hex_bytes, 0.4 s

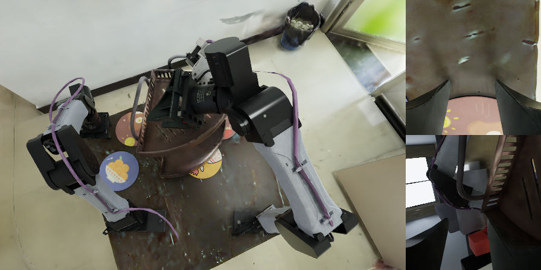R -93 418 178, -88 44 16, 46 89 6, 48. L -398 822 290, -25 97 -4, -15 1 99, 55. Camera 838, 0 95 32, 100 0 0

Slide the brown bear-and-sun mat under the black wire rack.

8977EF9147D98058C174A7FD8017FB8008008005C6
